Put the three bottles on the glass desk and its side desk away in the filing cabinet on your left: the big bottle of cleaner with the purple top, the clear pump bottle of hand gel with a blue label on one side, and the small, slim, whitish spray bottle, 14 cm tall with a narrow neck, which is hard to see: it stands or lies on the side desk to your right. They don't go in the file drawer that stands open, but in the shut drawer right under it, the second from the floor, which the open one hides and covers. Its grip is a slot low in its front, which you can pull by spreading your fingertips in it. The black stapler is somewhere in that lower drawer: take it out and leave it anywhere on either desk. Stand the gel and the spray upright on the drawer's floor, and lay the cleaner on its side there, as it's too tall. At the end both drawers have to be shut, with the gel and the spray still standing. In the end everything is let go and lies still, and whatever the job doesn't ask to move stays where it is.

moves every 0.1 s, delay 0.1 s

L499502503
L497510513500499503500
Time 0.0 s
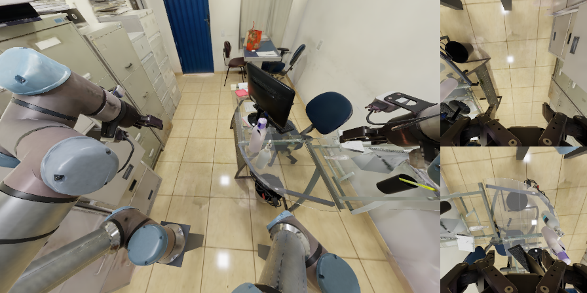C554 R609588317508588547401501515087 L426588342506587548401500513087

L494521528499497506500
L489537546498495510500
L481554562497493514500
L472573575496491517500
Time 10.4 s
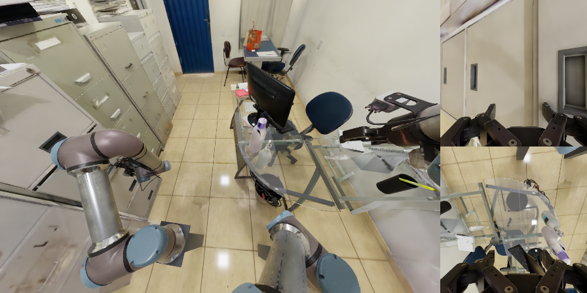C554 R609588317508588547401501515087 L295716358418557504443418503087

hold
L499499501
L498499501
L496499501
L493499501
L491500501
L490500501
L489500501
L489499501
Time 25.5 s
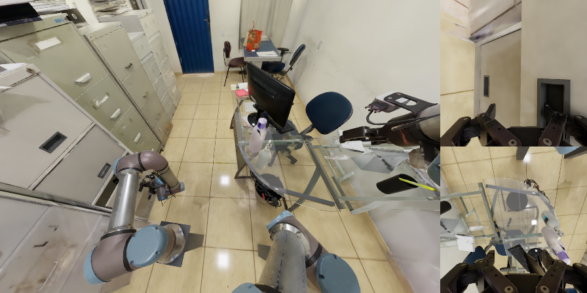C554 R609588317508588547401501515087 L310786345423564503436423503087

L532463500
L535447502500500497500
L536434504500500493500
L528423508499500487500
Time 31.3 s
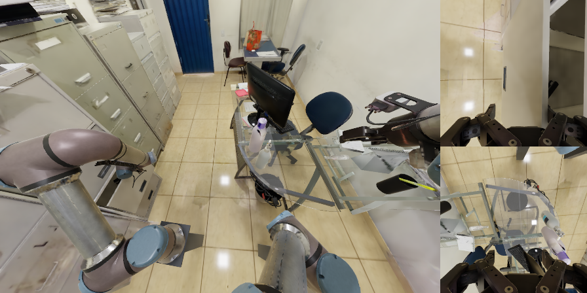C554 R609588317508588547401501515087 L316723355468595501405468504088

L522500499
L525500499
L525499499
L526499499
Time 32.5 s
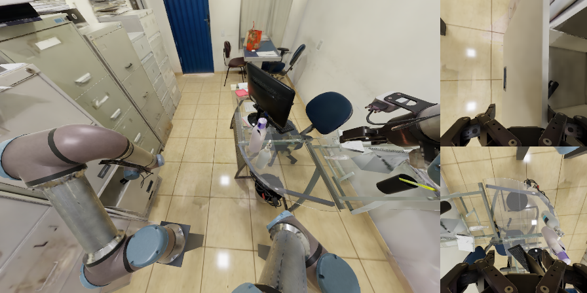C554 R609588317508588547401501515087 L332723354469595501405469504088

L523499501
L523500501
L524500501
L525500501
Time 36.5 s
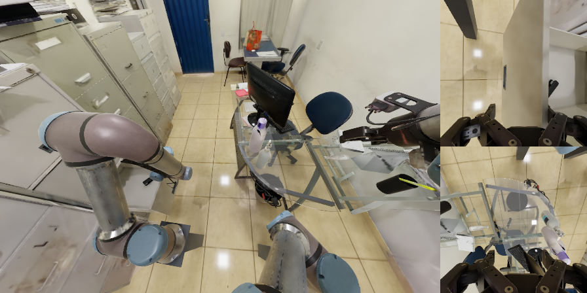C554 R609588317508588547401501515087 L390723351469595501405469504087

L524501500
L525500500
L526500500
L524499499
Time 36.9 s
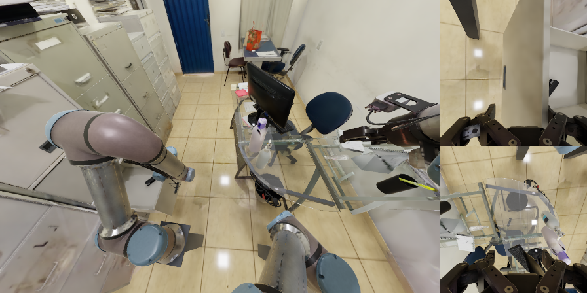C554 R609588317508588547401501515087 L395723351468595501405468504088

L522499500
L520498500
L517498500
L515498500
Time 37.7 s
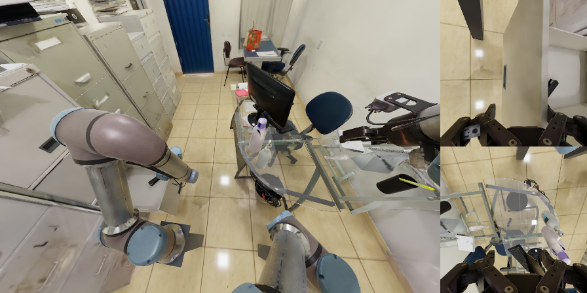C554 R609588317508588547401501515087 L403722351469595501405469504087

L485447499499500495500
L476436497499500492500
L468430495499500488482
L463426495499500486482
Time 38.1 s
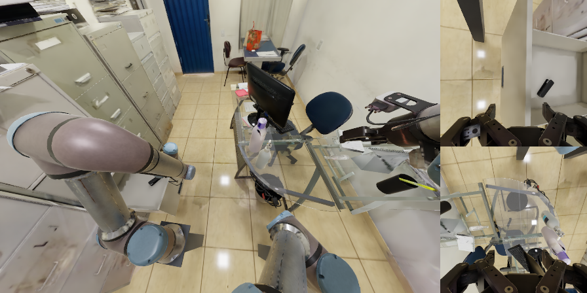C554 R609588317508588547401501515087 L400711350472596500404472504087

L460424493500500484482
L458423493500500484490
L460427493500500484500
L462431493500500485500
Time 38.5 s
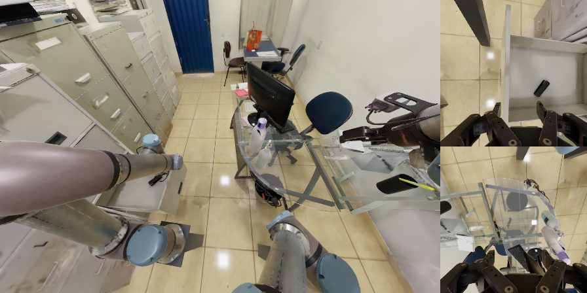C554 R609588317508588547401501515087 L391694349484599500401484504069

L469445495500500488500
L476457496500500491500
L484472497500500494500
L490482499500500497500
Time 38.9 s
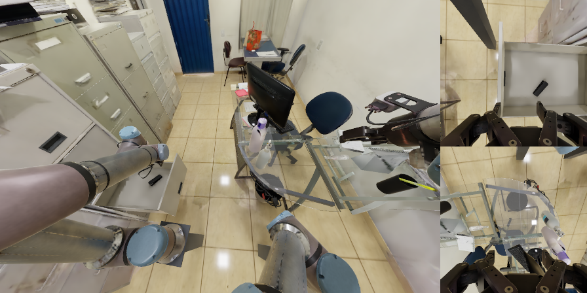C554 R609588317508588547401501515087 L383680347495600499400495504069

L495490500
L497494500
L500500500
L500500500
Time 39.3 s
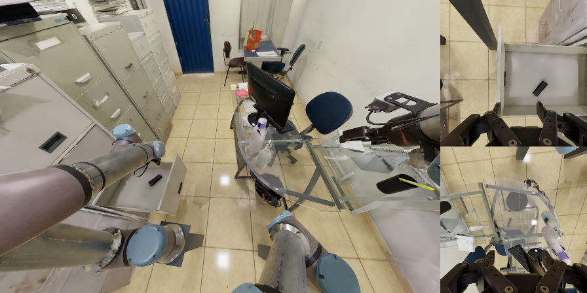C554 R609588317508588547401501515087 L381677347497600499400497504069

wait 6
L499502502
L496507506500502498500
L490516514501505496500
L482527522502508493500
L472539531503512491500
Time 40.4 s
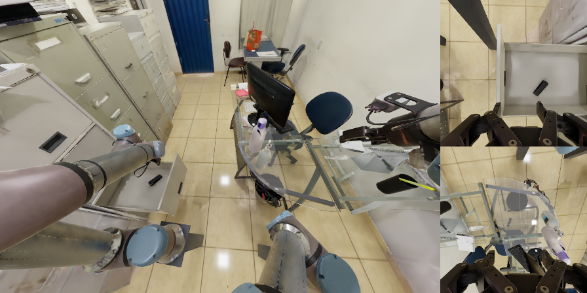C554 R609588317508588547401501515087 L381679348498600500400498506069

L462552536505515488500
L452565539507517487500
L443578538510519486500
L434590534513521486500
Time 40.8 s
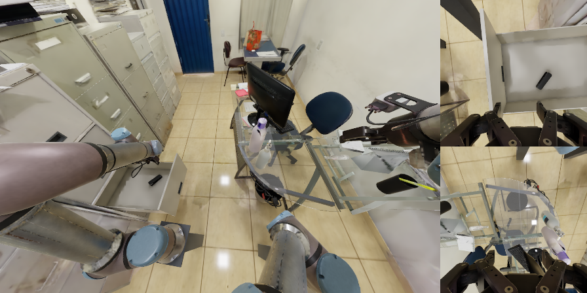C554 R609588317508588547401501515087 L373690356507600503402507517069

L427601527516522486500
L442581517514517490500
L440586509516517491500
L439591500517517493500
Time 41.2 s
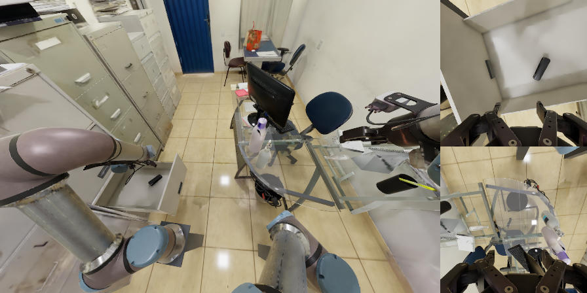C554 R609588317508588547401501515087 L357712363520597512407515535069

L436600492520519494500
L435606484522519495500
L440606476522518497500
L447599471522516499500
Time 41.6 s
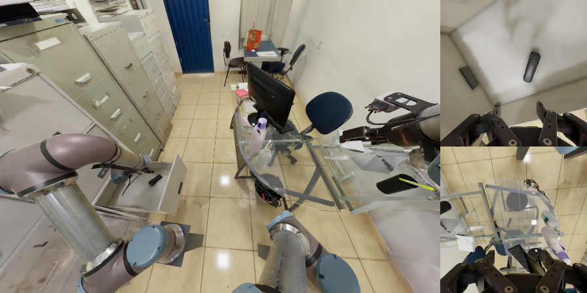C554 R609588317508588547401501515087 L343734362528593523415513550069

L457587469520514500500
L467572471516511501500
L477553477512508501500
L486534484508505501500
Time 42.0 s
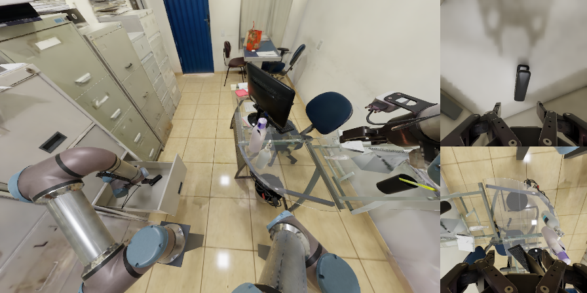C554 R609588317508588547401501515087 L332756355532588534421504562069

L492520490505503501500
L495510495
L497505498
L498503499
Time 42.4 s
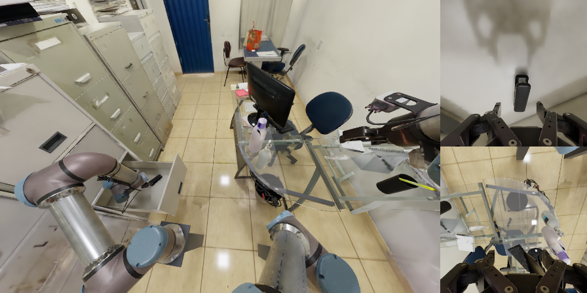C554 R609588317508588547401501515087 L329762352532587538424500564069

L499502500
hold
hold
hold
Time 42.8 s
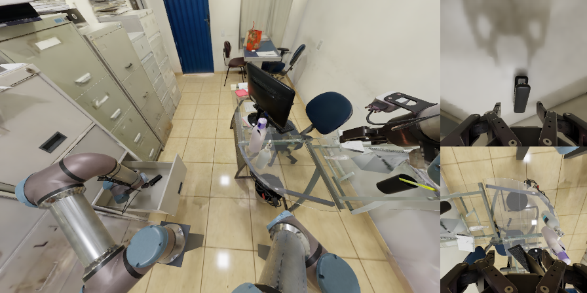C554 R609588317508588547401501515087 L329763352532587538424500565069

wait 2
L499503502
L499506505
L499510507
L500514509499501499500
L502516510
L504518510
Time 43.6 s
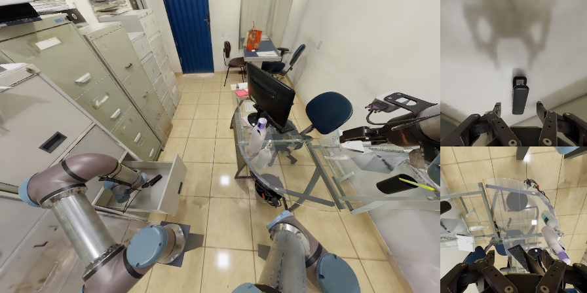C554 R609588317508588547401501515087 L328765353532587538424500565069

L505519509
L507519509
L507519509
L507519509
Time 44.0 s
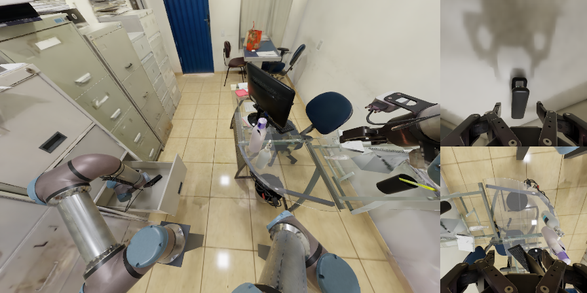C554 R609588317508588547401501515087 L329769355533587538424501565069

L508519509
L508519509
L507518508
L507516507
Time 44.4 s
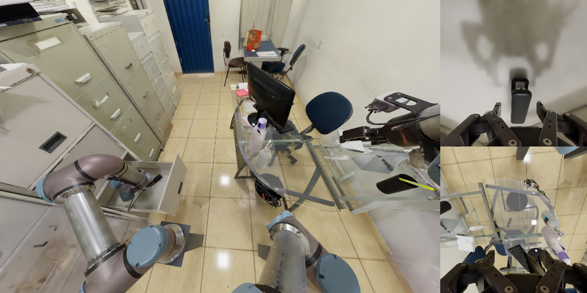C554 R609588317508588547401501515087 L331774357533587538424501565069

L506513506
L505511505
L504508504
L503507503
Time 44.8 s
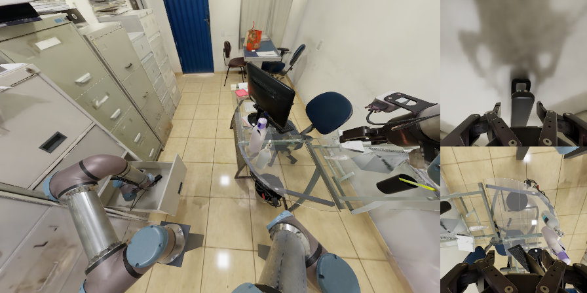C554 R609588317508588547401501515087 L332777359533587538424501565069

L502504502500500500460
L501503502500500500460
L501502501500500500460
hold
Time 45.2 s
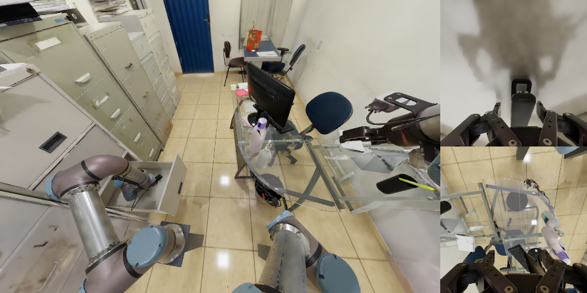C554 R609588317508588547401501515087 L333778359533587538424501565062

L501500501500500500460
L501500500500500500461
L501500500500500500463
L501500500500500500463
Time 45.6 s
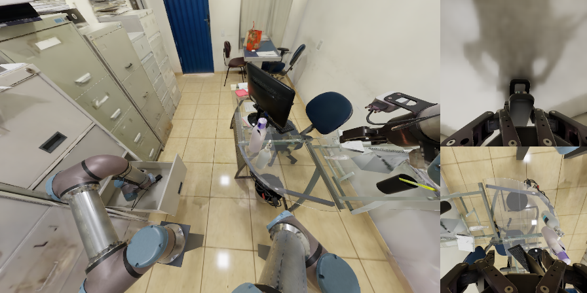C554 R609588317508588547401501515087 L333778360533587538424501565037

L501500500500500500463
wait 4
L500493499
L500487499
L499467500
L498448502
L498429502
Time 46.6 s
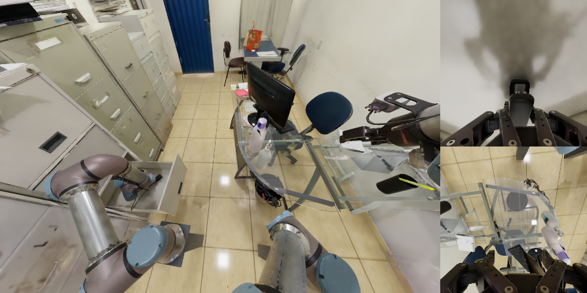C554 R609588317508588547401501515087 L333776359533587537424501565037

L498415501
L499406501
L499426501
L499424500
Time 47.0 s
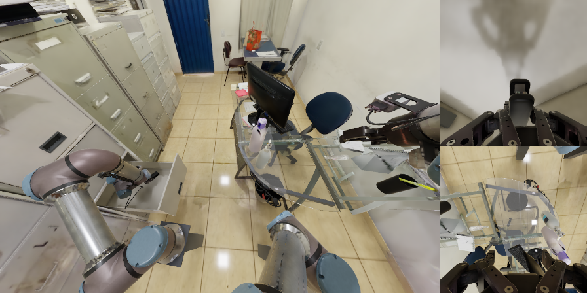C554 R609588317508588547401501515087 L333757359533587537424501565037

L499421500
L499413500
L499430501
L499425501
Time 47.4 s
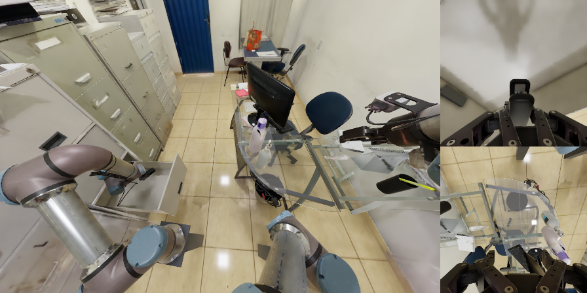C554 R609588317508588547401501515087 L333739359533587537424501565037

L499422500
L499413500
L499430500
L499426500
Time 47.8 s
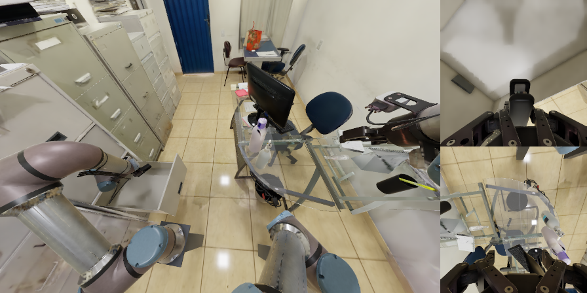C554 R609588317508588547401501515087 L333721360533587537424501565037

L503422501
L506414501
L519410504
L518430503
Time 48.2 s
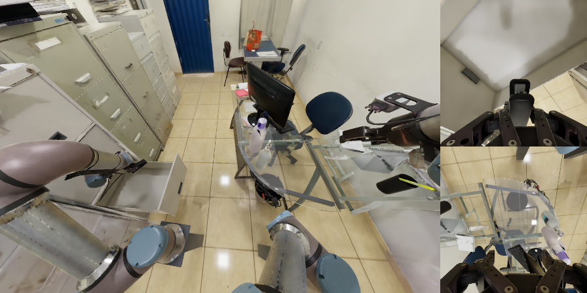C554 R609588317508588547401501515087 L334703360533587537424501565037

L528431505
L538434506
L548431509
L557428510
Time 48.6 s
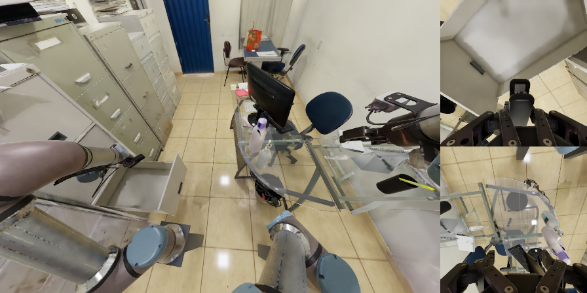C554 R609588317508588547401501515087 L340686361533587537424501565037

L546444508
L548443508
L548444508
L550441508
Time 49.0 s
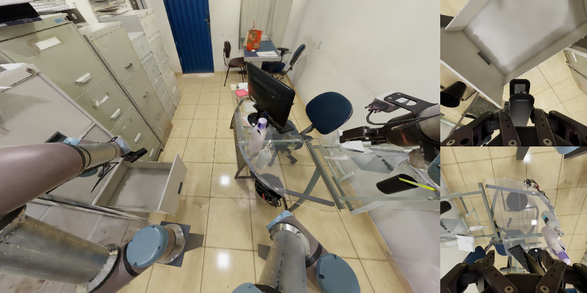C554 R609588317508588547401501515087 L352671363533587537424501565037

L544449507
L536457506
L524471504
L515482502
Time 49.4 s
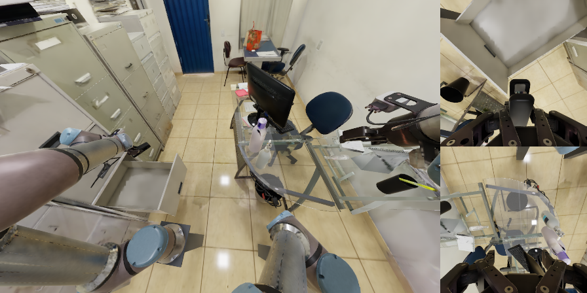C554 R609588317508588547401501515087 L363659365533587537424501565037

L508489501
L504494500
L501496500
L500497500
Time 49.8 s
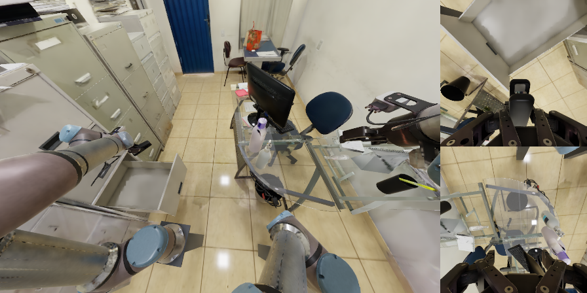C554 R609588317508588547401501515087 L365656366533587537424501565037

L500498500
hold
hold
hold
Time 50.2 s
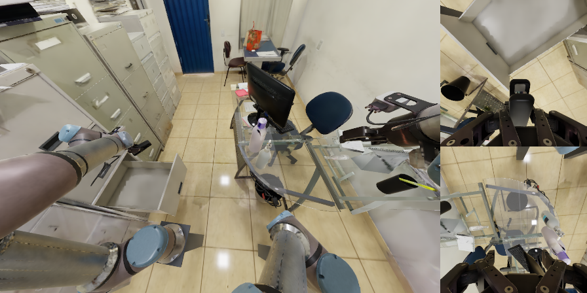C554 R609588317508588547401501515087 L366656366533587538424501565037

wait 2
L503500506500501500490
L513501520500503500490
L530503542500507501490
L553506567500512501490
L580510592500516501490
L570509578500514500490
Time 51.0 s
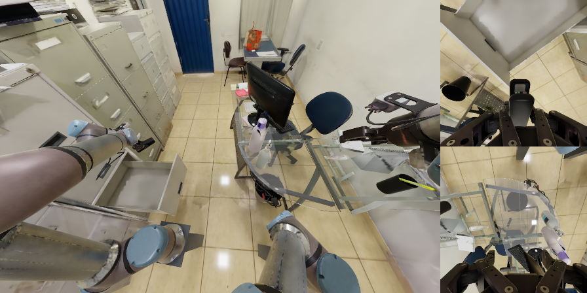C554 R609588317508588547401501515087 L372656374534587536428500569037

L595512591500517500490
L574510567500513500490
L606515580500516500490
L584512561500512500490
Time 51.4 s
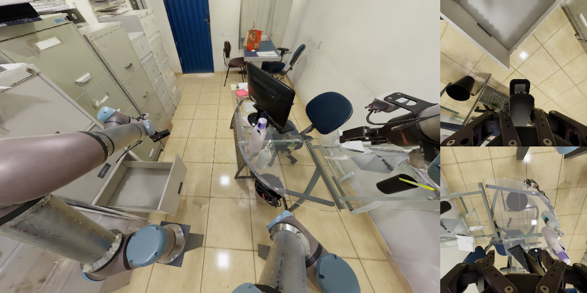C554 R609588317508588547401501515087 L391658394539587531437500578037

L622518574500517500490
L598515555500513500490
L639521564500518500490
L610518547500514500490
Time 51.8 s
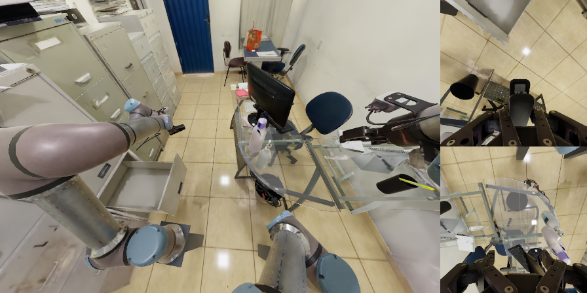C554 R609588317508588547401501515087 L416662411542587526447500585037

L652525551500518500490
L619520536500514500490
L660527534500518500490
L625522523500514500490
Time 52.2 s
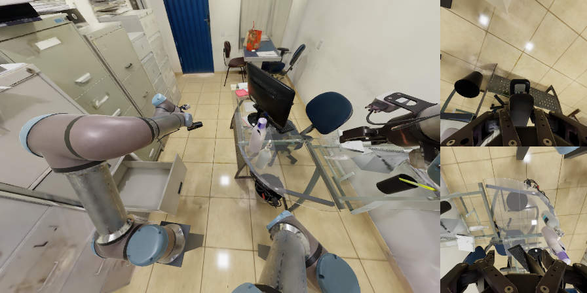C554 R609588317508588547401501515087 L447667423545587520459500591037

L662529517500517500490
L625523510500513500490
L657530500500516500490
L620523497500512500490
